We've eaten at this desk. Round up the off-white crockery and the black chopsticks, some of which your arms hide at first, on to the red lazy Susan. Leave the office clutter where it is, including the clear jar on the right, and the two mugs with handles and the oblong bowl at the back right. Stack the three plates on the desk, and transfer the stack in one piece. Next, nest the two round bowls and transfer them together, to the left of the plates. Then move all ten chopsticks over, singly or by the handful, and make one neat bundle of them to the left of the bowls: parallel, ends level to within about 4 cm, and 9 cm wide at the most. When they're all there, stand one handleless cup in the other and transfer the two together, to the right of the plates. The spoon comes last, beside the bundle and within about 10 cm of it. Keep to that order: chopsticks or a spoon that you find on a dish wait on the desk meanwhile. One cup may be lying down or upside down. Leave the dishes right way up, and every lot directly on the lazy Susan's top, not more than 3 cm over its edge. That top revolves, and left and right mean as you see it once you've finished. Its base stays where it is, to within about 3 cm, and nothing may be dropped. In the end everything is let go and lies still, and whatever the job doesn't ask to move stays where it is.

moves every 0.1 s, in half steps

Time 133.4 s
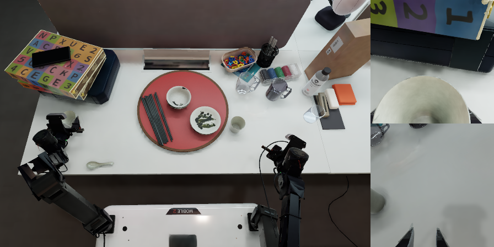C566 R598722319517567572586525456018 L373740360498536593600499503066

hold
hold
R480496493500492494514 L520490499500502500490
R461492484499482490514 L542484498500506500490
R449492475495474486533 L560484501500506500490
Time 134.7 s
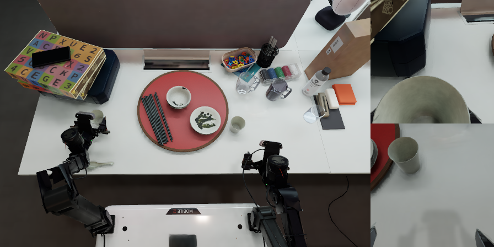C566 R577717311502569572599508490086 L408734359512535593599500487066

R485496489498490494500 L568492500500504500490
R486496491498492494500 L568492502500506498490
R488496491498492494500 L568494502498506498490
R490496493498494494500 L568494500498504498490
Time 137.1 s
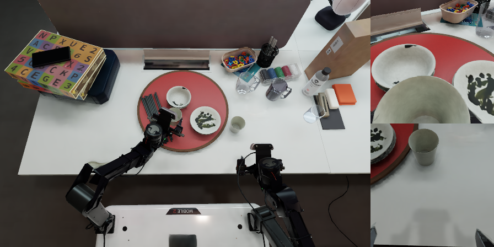C566 R571716308498570571600501502086 L495723357544534583588500453066

L568498502498504500490
L568498502498504502490
L570498502498504502490
L570498502498504502490
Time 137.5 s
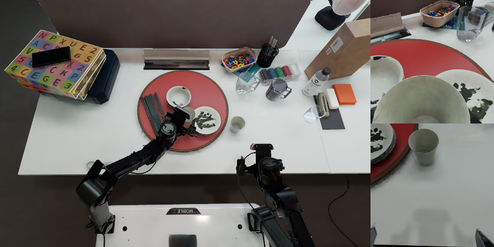C566 R571716308498570571600501502086 L510722357549534580585501447066

L570500502498504500490
L570500502498504500490
L570500502498504500490
L572498500498504502490
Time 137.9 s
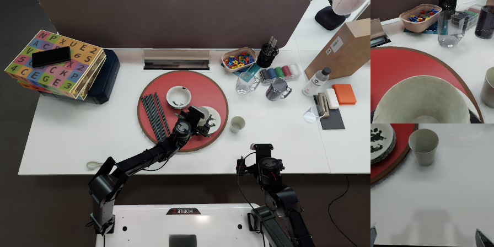C566 R571716308498570571600501502086 L524720357554534577582500443066

L572498500498504502490
L570500500498504502490
L570500502498504502490
L568500502498504502490
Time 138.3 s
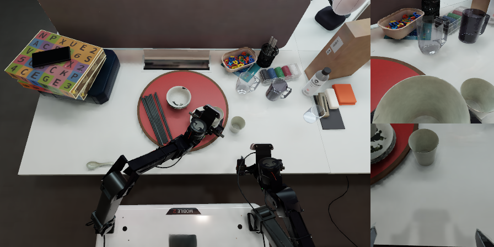C566 R571716308498570571600501502086 L539719356558534574579501438066

L568500500498504500490
L562502499498504500490
L556502501498504502490
L546504501
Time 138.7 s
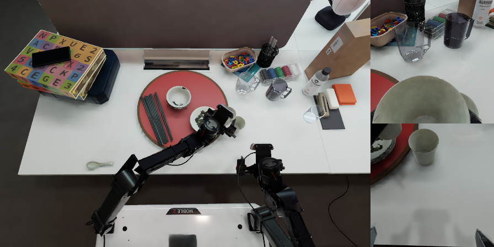C566 R571716308498570571600501502086 L550718356561534571576500435066

L540506500498502502490
L534508500
L530510502500500502490
L524510503500500500490
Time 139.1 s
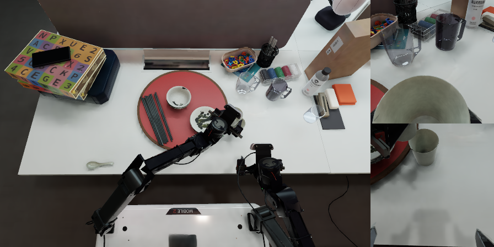C566 R571716308498570571600501502086 L558719356563535569574500433066

L522510501
L518508501
L516506501500500502490
L516508501
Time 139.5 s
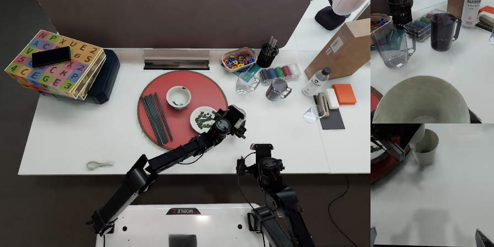C566 R571716308498570571600501502086 L562720356564535569573500432066

L514508503
L514510501
L514508501498500500490
L512506501
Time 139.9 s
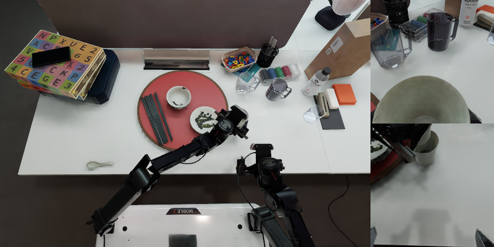C566 R571716308498570571600501502086 L564721356565535568572500431066

L512506501
L506506500
L504504500
hold
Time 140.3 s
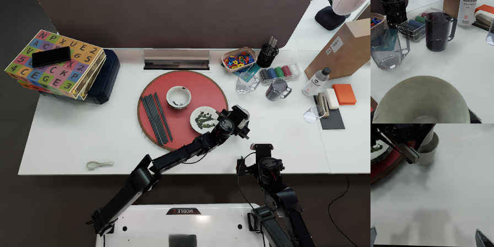C566 R571716308498570571600501502086 L565721356565535567572500431066

hold
L500504502
L500504502
hold
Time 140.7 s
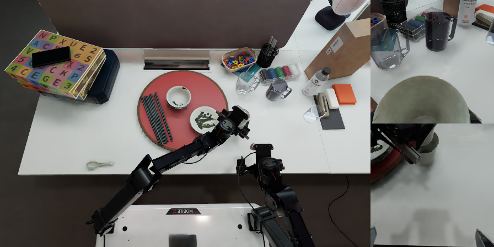C566 R571716308498570571600501502086 L566722356565536567572500431066

hold
hold
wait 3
L500510500
L498518502
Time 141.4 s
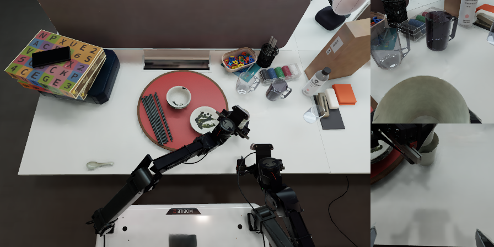C566 R571716308498570571600501502086 L566723356564536568572500431066

L498526504
L500532504
L500530502
L500530502
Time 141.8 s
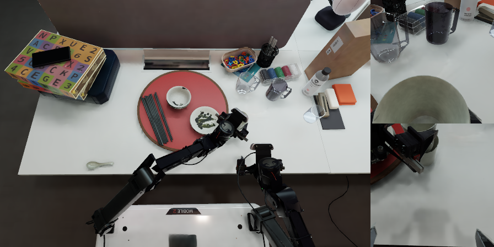C566 R571716308498570571600501502086 L566729356564536568572500431066

L500528502
L500530502
L498532502
L498532502
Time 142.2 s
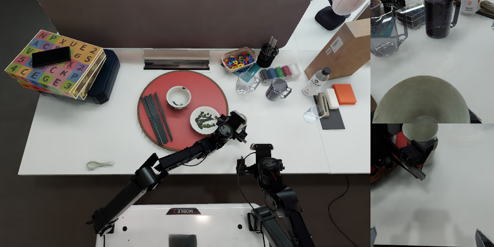C566 R571716308498570571600501502086 L566734356564536568573500431066

L498528502
L500524502
L500512502
L498504502
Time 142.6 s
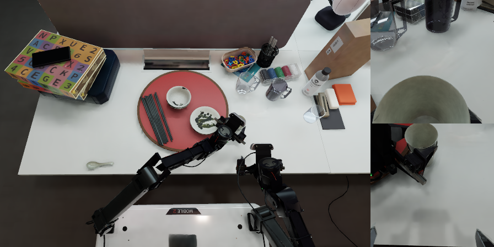C566 R571716308498570571600501502086 L566738356564536568573500431066

L498500502502500500519
L498498502502500500519
L498498502502500500516
hold
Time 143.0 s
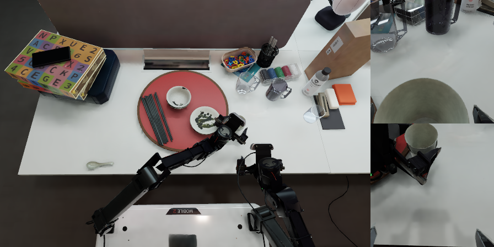C566 R571716308498570571600501502086 L566738356564535568573500431083

L494488498
L492474494
L488454491
L487440489
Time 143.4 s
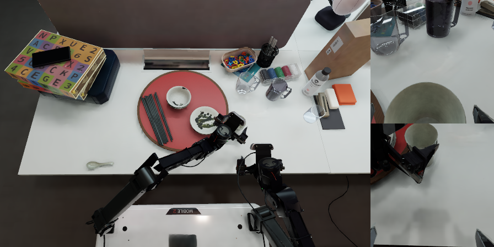C566 R571716308498570571600501502086 L564733355564535568573500431083

L481430483
L475422479
L475422479
L475428479
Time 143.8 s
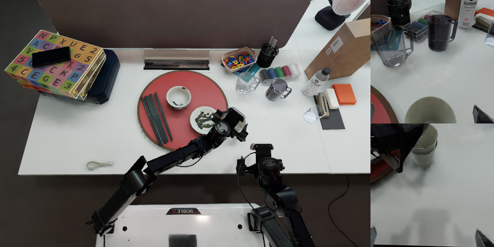C566 R571716308498570571600501502086 L560717353565534568573500431083

L485464485
L492492492
L498510496
L498506498
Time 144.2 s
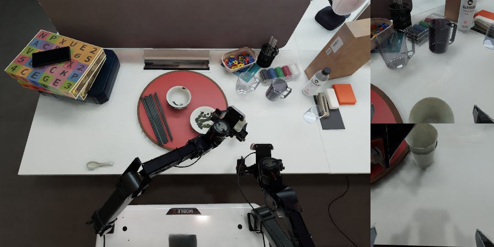C566 R571716308498570571600501502086 L559714352564534568573500431083

hold
L498504498
hold
hold
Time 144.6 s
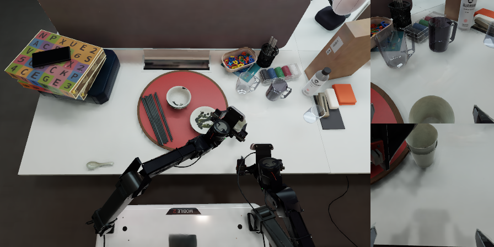C566 R571716308498570571600501502086 L559715351564535568573500431083

hold
hold
L480504495496490498500
L459508490492482496500
L441508487490472491486
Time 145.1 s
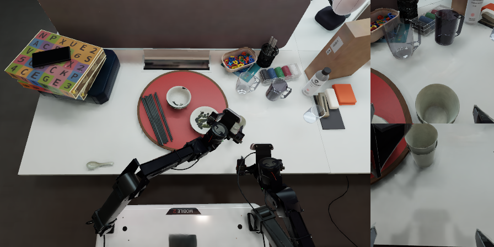C566 R571716308498570571600501502086 L553717349559538571577499437081

L433506486491468489486
L431508486491464489481
L431510486491464489488
R497510520 L429512486491464489483
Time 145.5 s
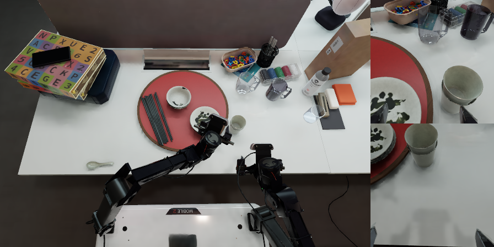C566 R571716308498571571600501502086 L540719346544541580589492455057

R494520540 L427512486491464489488
R491526560 L429512486490464491485
R488528567 L431514484488466491490
R488528569 L437516484488468493492
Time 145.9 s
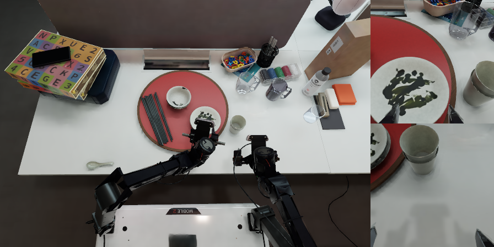C566 R570722319499572569600501501086 L527721342529544585596485475039

R488526567 L441518487490470493500
R489522561 L449516489492476496500
R489520555 L455514489492478496500
R491516548 L462512492494482498500
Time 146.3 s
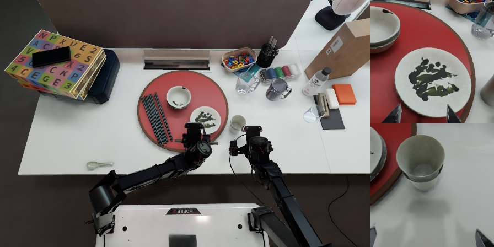C566 R568728329499572569600501501086 L518723340518547586598481490037

R494512544 L464512492496482498500
R494506538 L470510494496486500500
R492504534 L472508494496486500500
R492504528 L476508495496488500500
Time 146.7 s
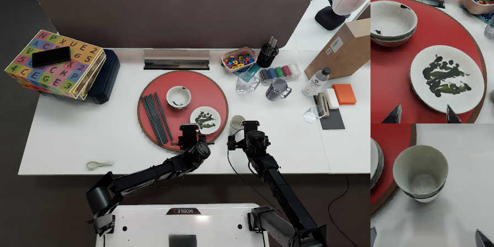C566 R568731335499572569600501501086 L514724338512549586598480498037

R495504524 L476508497498490500500
R497502522 L478508497498490500500
R497502520 L480506497498490500500
R495502518 L480506497498490500500
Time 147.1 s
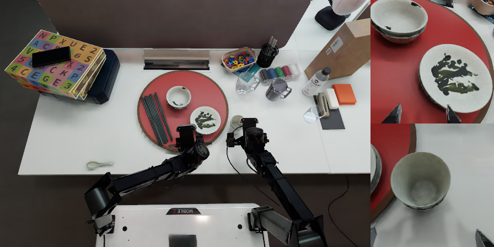C566 R567732339499572570600501501086 L511725337508551586598479503037

R495502516 L480508497498492500500
R497500516 L482508497498492500500
R497500518 L482506497498492502500
R495500516 L486504499498494502500
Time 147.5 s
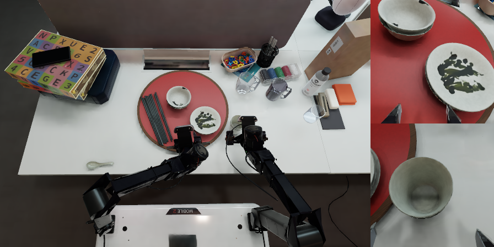C566 R567733341498572570600501501086 L509726336506552585597478506037

R495500514 L490504501
R498498508 L494502502
R498498506 L494502502
R498496504 L496502502
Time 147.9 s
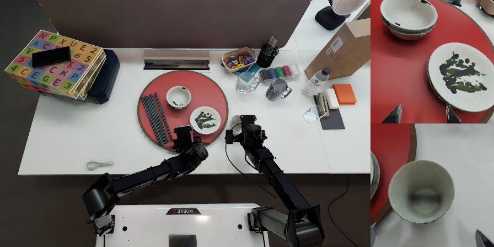C566 R567734342498572570600501501086 L508726336505552585597478507037

R498496504 L496502502
R498496502 L496502502
R498496502
hold
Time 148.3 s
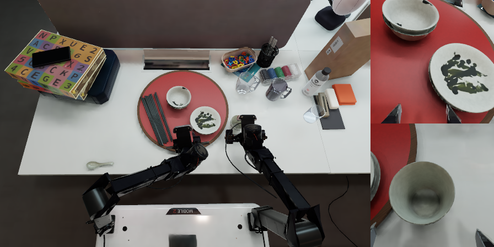C566 R567734343498571570600501502086 L508726337505552585597479508037

hold
hold
R497508510
R495520520
R494530528
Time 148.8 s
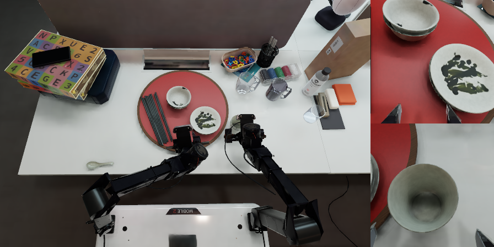C566 R566736345498571570600501502086 L508726337504552585597479508037

R494530534
R496528534
R498526532
R498522528
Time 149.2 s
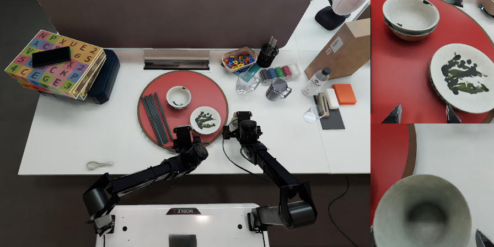C566 R565742351498571570600501502086 L508726337504552585597479508037

R499520524
R499518520
R499516516
R499508510
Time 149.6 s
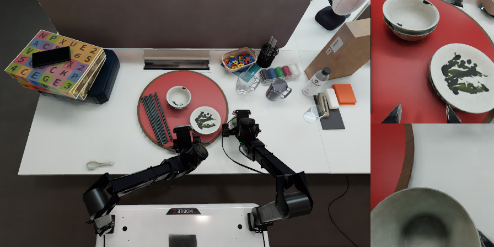C566 R565745354498571570600501502086 L508726337504552585597479508037

R500502504
R500500500500500500460
R500502500500500500460
R500502500500500500460
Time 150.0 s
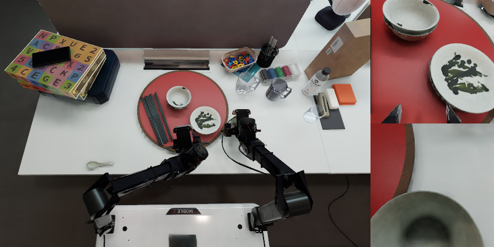C566 R565745355498571571600501502065 L508726337504552585597479508037

R502502500500500500460
R502502500500500500460
R500502500500500500460
R500488500
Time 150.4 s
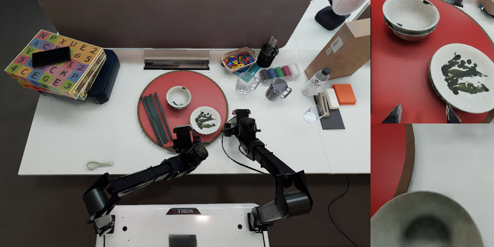C566 R565745355498571571600501502065 L508726337504552585597479508037

R500476498
R500466498
R500456504
R500468504
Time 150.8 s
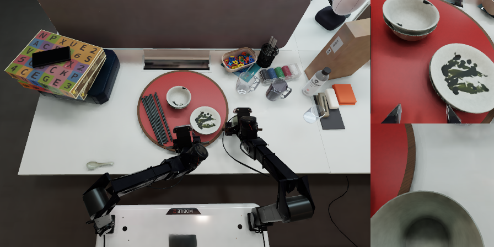C566 R565741354498572570600501502065 L508726337504552585597479508037

R500482502
R500490502
R500490504
R500488504
